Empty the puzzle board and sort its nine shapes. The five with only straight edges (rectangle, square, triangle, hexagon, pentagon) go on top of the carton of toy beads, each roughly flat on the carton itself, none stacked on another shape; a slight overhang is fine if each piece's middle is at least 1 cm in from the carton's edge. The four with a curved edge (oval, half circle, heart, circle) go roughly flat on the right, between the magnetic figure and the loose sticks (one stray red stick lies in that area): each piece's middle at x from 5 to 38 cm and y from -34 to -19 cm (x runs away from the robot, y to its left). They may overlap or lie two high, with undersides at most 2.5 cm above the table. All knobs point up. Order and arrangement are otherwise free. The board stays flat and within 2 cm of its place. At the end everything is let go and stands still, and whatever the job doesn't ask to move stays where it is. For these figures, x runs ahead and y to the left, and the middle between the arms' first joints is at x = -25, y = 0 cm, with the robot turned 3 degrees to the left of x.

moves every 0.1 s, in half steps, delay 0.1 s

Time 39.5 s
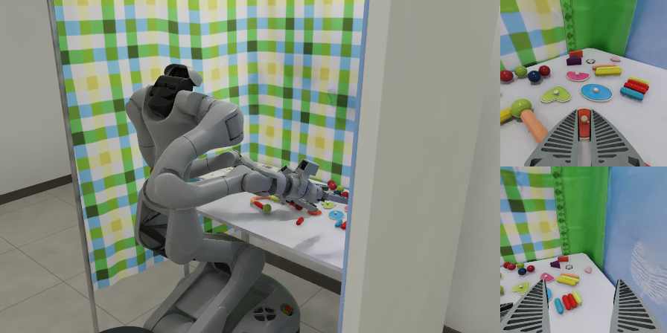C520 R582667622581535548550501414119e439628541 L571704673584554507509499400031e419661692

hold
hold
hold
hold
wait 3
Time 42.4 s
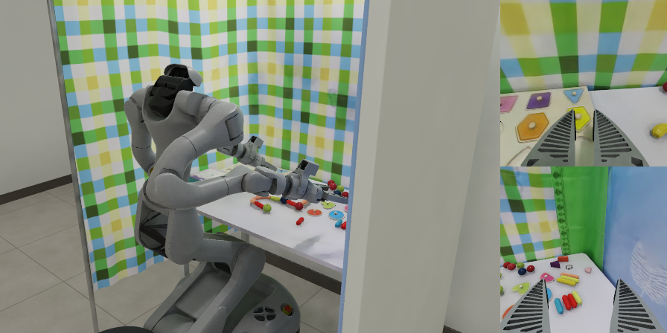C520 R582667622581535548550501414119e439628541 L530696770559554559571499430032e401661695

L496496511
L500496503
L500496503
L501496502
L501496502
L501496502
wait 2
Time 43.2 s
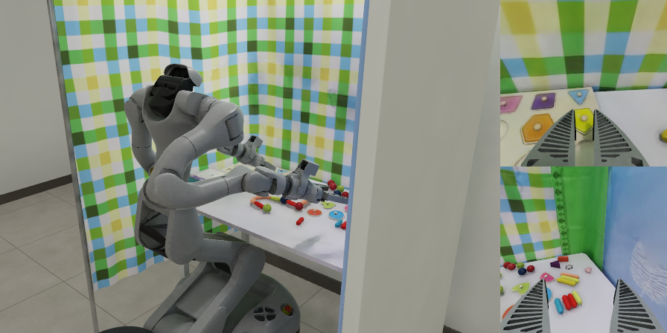C520 R582667622581535548550501414119e439628541 L530696771559554560572499430032e401660696

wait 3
L510520512
L519540523
L515540518
L508530509
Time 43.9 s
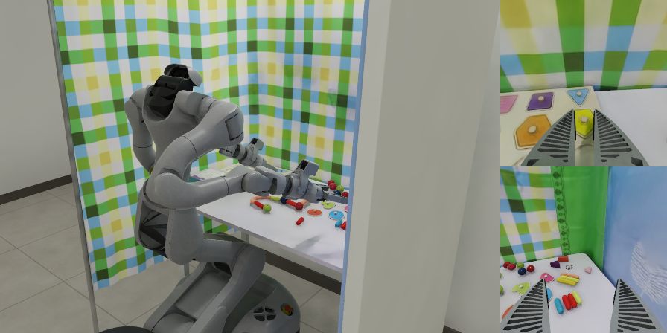C520 R582667622581535548550501414119e439628541 L532701774559554560572499430032e402660697

L504520502
L501514502
L500506500500500500487
L500504500500500500487
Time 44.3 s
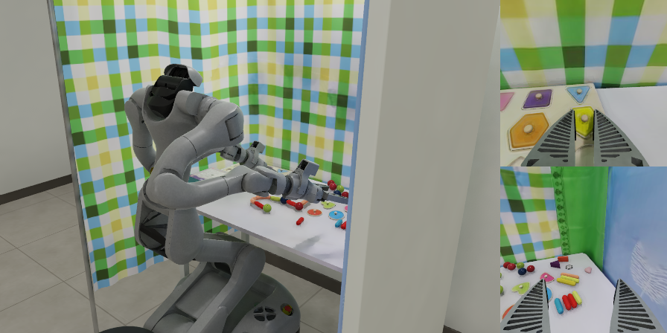C520 R582667622581535548550501414119e439628541 L532704775559554560572499430026e403660697

L502502499500500500494
hold
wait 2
L500502497500500500490
L500502497500500500490
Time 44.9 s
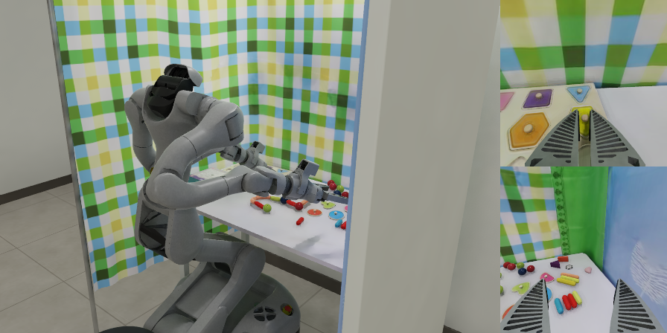C520 R582667622581535548550501414119e439628541 L532704775559554560572499430012e403660697

hold
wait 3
L501496502
L501488502
L501462502
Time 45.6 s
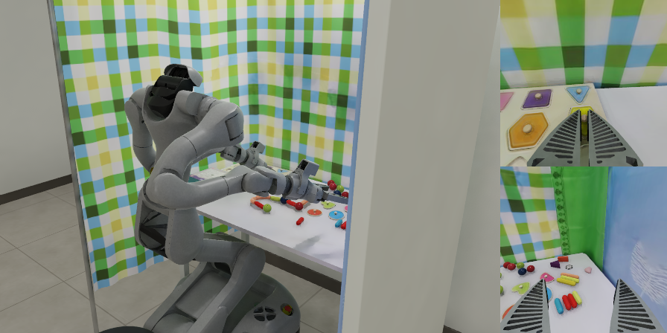C520 R582667622581535548550501414119e439628541 L533703774559554560572499430011e403660697

L501438502
L503426500
L503426497
L503454497
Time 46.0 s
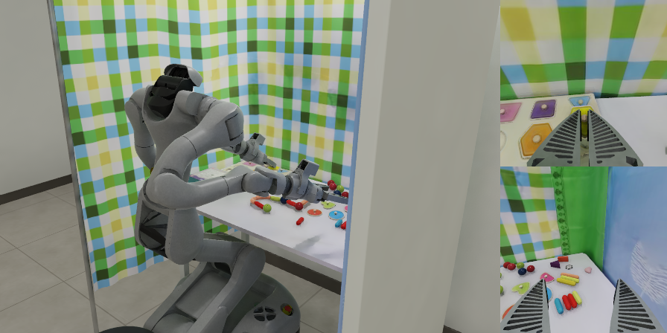C520 R582667622581535548550501414119e439628541 L532691775559554560572499431011e405659698

L506484498
L502498499
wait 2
L478500482
L453498469500498500500
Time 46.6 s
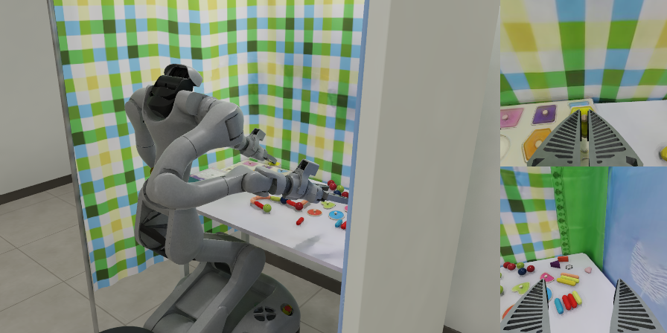C520 R582667622581535548550501414119e439628541 L532687774559553560572499431011e404660696

L423506447501494502500
L404510431500494503500
L393512420497494503500
L390512420498494501500
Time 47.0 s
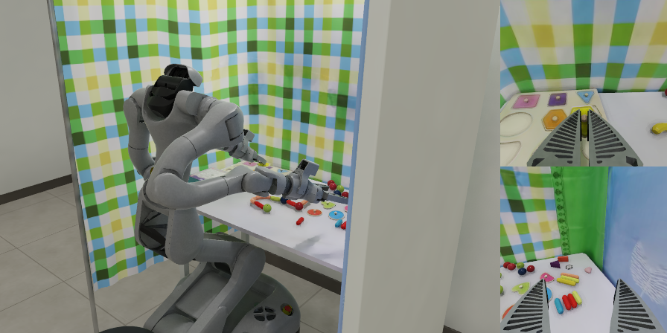C520 R582667622581535548550501414119e439628541 L514686763556553564575499434011e391663685

L390514417498494501500
L388510421498494501500
L386508425498492501500
L386508425500492503500
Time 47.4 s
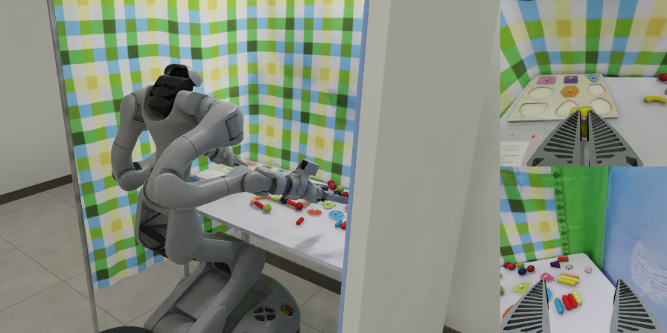C520 R582667622581535548550501414119e439628541 L493687748553553566578499437011e372660668

L396508428500494503500
L406508433498494501500e402430413
L424520443e419430427
L438532450497496500500
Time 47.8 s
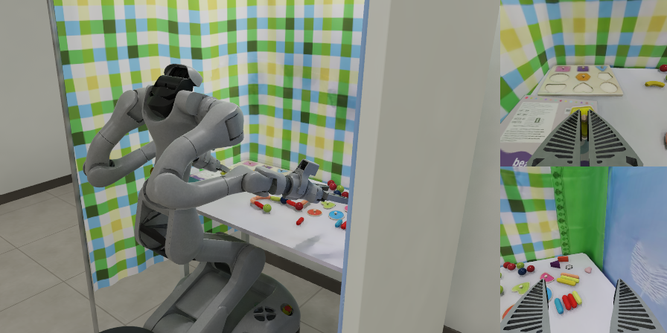C520 R582667622581535548550501414119e439628541 L474688736550553568581499441011e354650654

L463538471
L487542485
L497528497
L500514497
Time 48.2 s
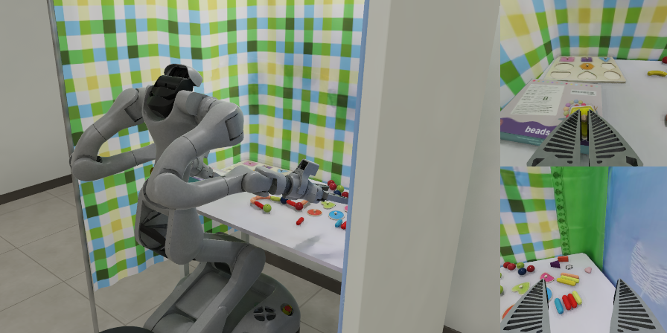C520 R582667622581535548550501414119e439628541 L470695732549554568582499442011e347643649

L502504499501502502524
L502502499500502500524
L500500500500502500514
hold
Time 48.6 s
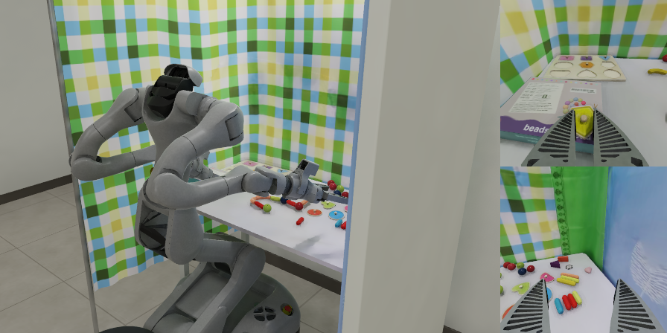C520 R582667622581535548550501414119e439628541 L469696732549554568581499442033e347643649

hold
L503502497
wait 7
L500478500
L501456502
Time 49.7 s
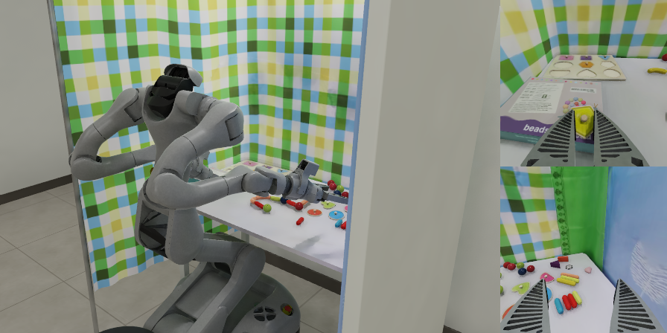C520 R582667622581535548550501414119e439628541 L470695732550554568581499441033e349645650

L526460538
L554472575501496502500
L573478603503494500500
L582484611
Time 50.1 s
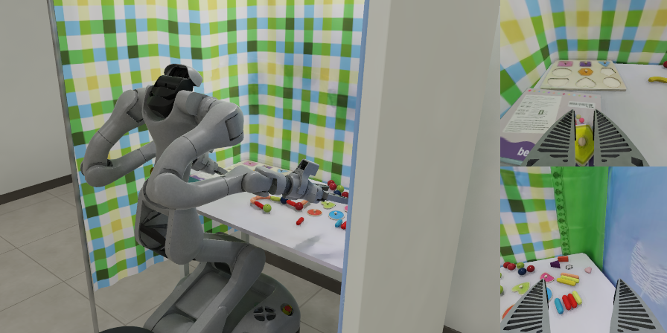C520 R582667622581535548550501414119e439628541 L479690743548555568582499442033e360654657

L583488613503496497500
L581488614504496499500e620546580
L583498610503496500500e613528580
L584506607
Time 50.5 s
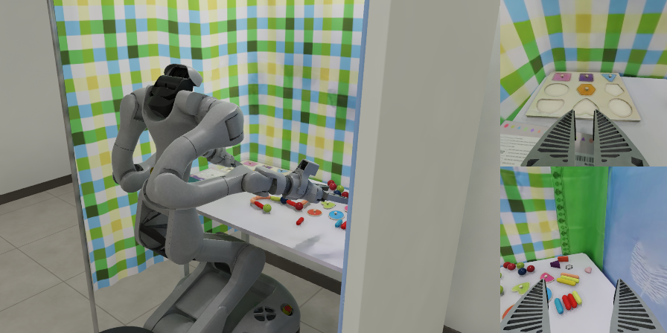C520 R582667622581535548550501414119e439628541 L495691764547554569583499444033e382664672

L572514599502496499500
L563514588
L546514565
L534510550
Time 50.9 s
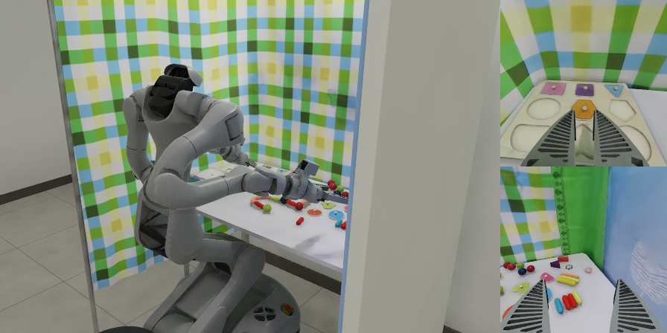C520 R582667622581535548550501414119e439628541 L508695780547554570584499445033e395665684

L516502528
L503496513
L498496507
L497496505
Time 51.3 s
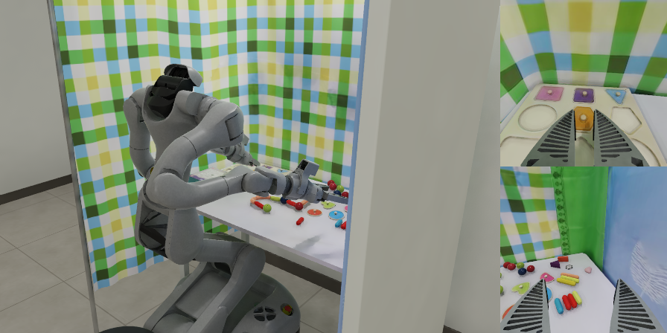C520 R582667622581535548550501414119e439628541 L510696783547554570584498445033e397664687

L498496504
L498496504
L498498504
L498498501
hold
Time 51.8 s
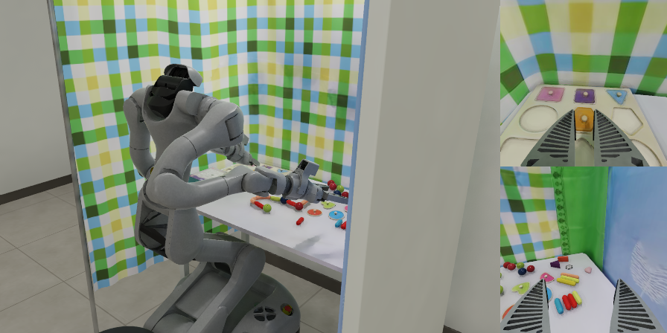C520 R582667622581535548550501414119e439628541 L510696784546554571584499446033e398664688

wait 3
L509520514
L516540526
L512540521
L507530512
L504520505
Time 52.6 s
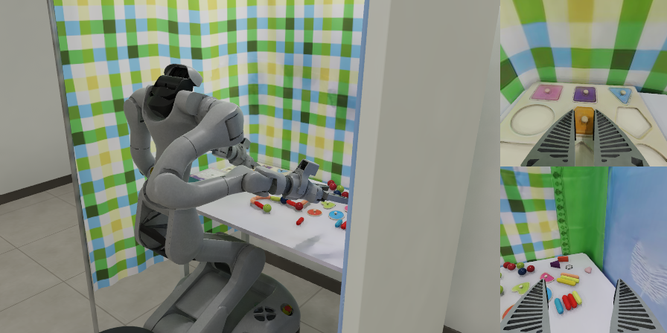C520 R582667622581535548550501414119e439628541 L512703787546554571584499446033e398663689

L500512503
L500506500500498500486
L500504500498498501486
L500502497498500501494
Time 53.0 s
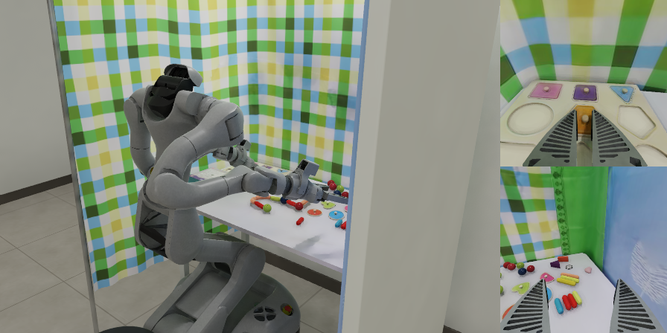C520 R582667622581535548550501414119e439628541 L512704788546553571584499446018e399663689

L500504497
L499504498
L499504498
L499504498500500500491
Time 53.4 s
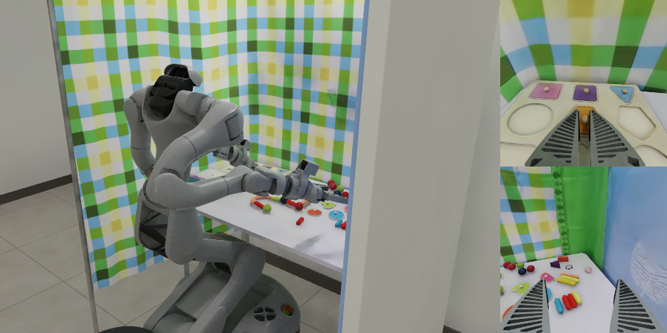C520 R582667622581535548550501414119e439628541 L512704787546554571584500446018e399663689

L499502498500500500491
hold
hold
hold
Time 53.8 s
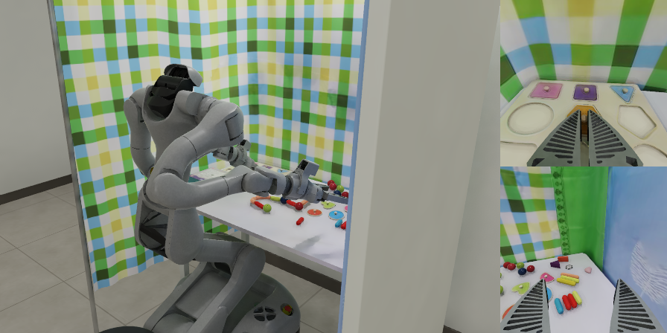C520 R582667622581535548550501414119e439628541 L512704787546554571584500446011e399663690

hold
L503496500
L504490502
L503462500
L501434502
L504422502
L506424501
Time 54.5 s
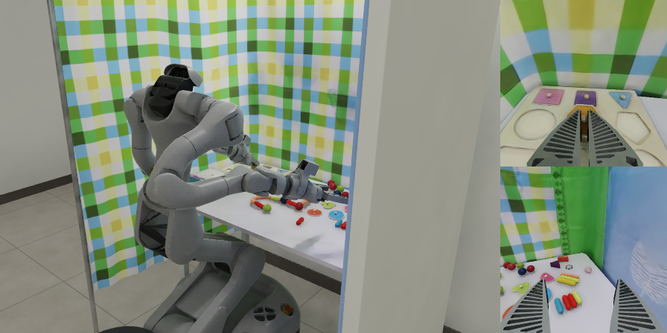C520 R582667622581535548550501414119e439628541 L512695787545554571584500446011e401663690

L506452501
L504480502
L501494502
L501494502
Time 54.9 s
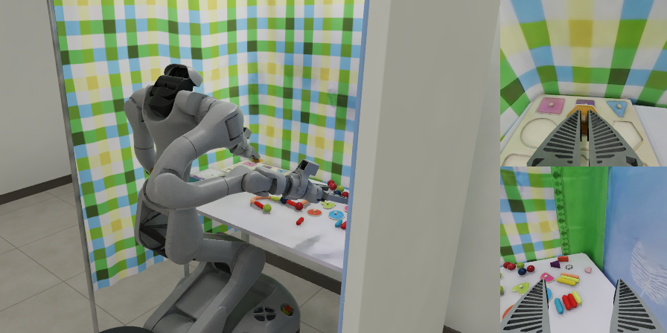C520 R582667622581535548550501414119e439628541 L513689787546554571584500446011e403663691

L501496502
L501496502
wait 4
L479500484
L456500469500496500500
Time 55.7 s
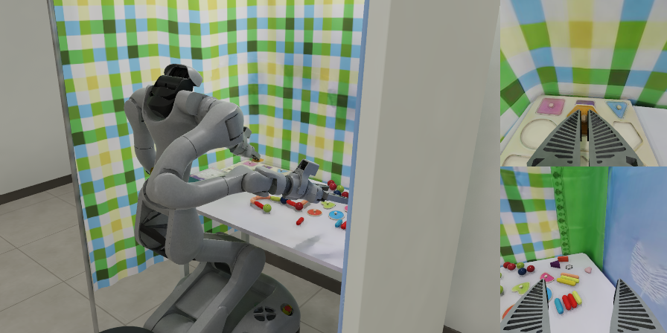C520 R582667622581535548550501414119e439628541 L512687787546553571584499446011e401663689

L426506445498492501500
L410508429498492501500
L402512420498492501500
L397512416498492501500
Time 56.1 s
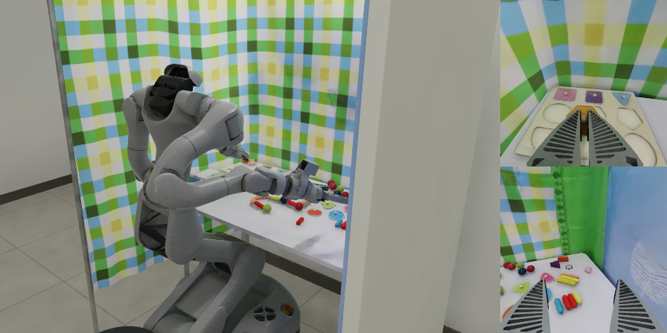C520 R582667622581535548550501414119e439628541 L495687775541553574587500451011e391665676

L396512418497492500500
L397508419497492500500
L405510426498492501500
L411510433498492501500e425464403
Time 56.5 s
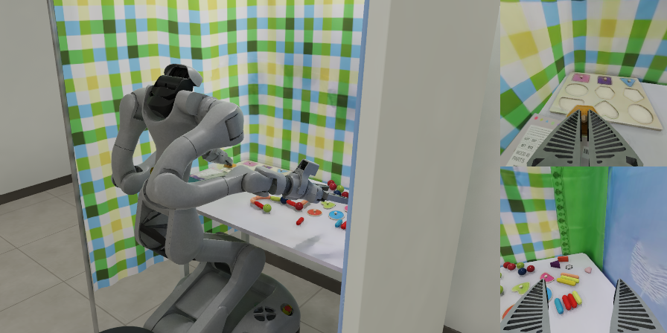C520 R582667622581535548550501414119e439628541 L476687760538554576590499456011e375663658

L424520449500492503500e436460416
L445530455
L470536473
L487538487
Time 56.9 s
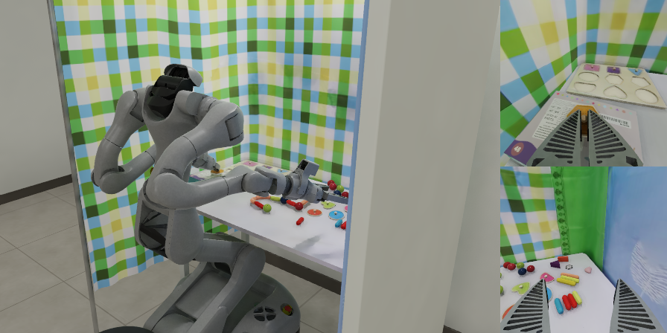C520 R582667622581535548550501414119e439628541 L464692752534554577591500460011e364657646

L496528495
L499516498
L501506502502500499524
L503504500502500499524
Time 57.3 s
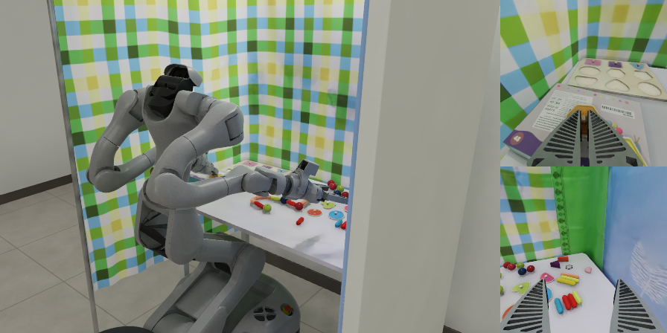C520 R582667622581535548550501414119e439628541 L463696752534554577591499460020e361655645

L502502499500500500514
hold
hold
hold
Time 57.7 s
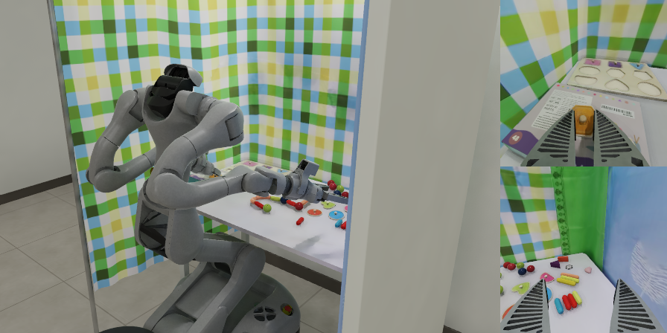C520 R582667622581535548550501414119e439628541 L463696752534554577591499460033e362656646

L501478502
L503456503
L548458523502506499500
L591472541502512499500
L618484555500514500500e610556586
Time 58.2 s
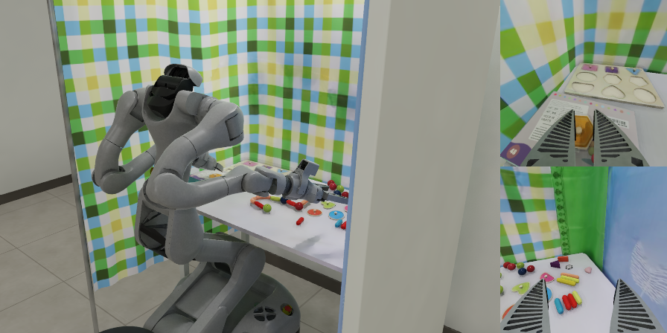C520 R582667622581535548550501414119e439628541 L472690755537554575590500456033e371660652

L628488560502514499500e613544593
L632488562500514497500
L629490565502514499500
L632490562502516499500
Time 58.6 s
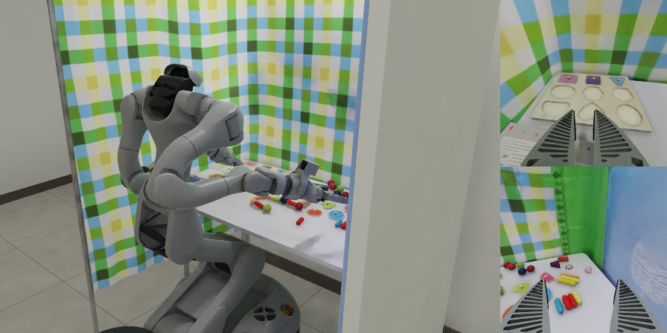C520 R582667622581535548550501414119e439628541 L497690767544554571585500447033e390666670

L631492561502516499500
L629498562502516499500
L628504563502514499500
L609510563502512499500
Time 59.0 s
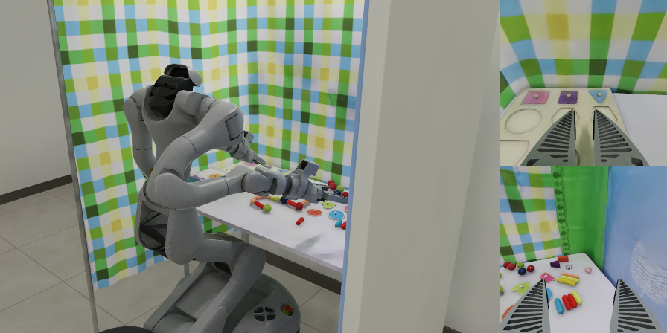C520 R582667622581535548550501414119e439628541 L523692777552555565578499438033e405664688

L597514557502510499500
L571514545503508500500
L552510535502506499500
L525502521
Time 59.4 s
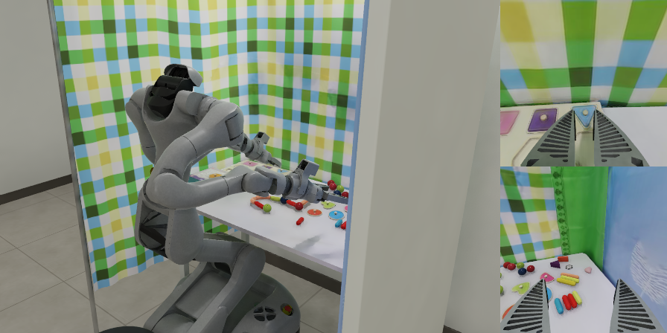C520 R582667622581535548550501414119e439628541 L539696785557555561574499433033e414659699

L506496511
L501496504
L501498504
L503498503
L501496502
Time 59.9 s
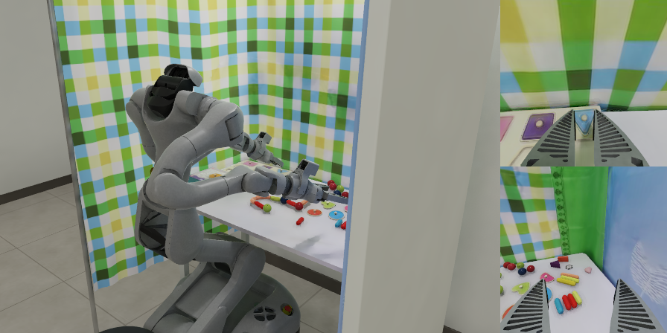C520 R582667622581535548550501414119e439628541 L540696786557554562574499433033e416657701

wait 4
L510520512
L519540523
L514540520
L506528511
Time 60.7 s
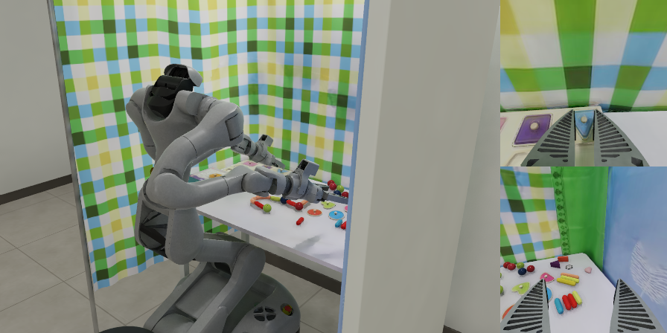C520 R582667622581535548550501414119e439628541 L542701789557554562574499433033e417657702

L503518503
L500512500
L500506500500500500486
L500504500500500500486
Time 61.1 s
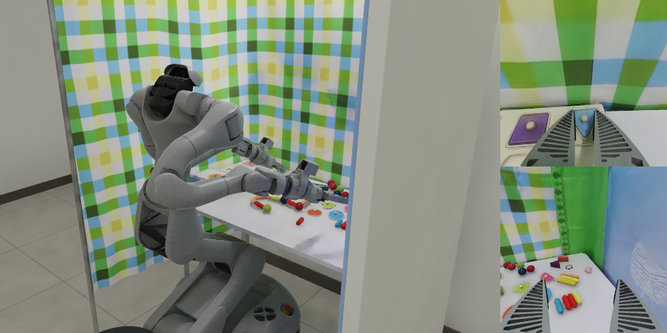C520 R582667622581535548550501414119e439628541 L543704789557554562574499433026e417656702

L499504498500500500494
L499504498
L499504498
hold
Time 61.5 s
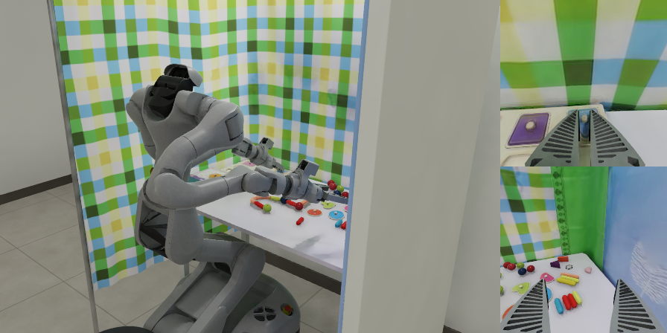C520 R582667622581535548550501414119e439628541 L543704789557554562574499433018e417656702

L499504498500500500491
L499504498500500500491
hold
hold
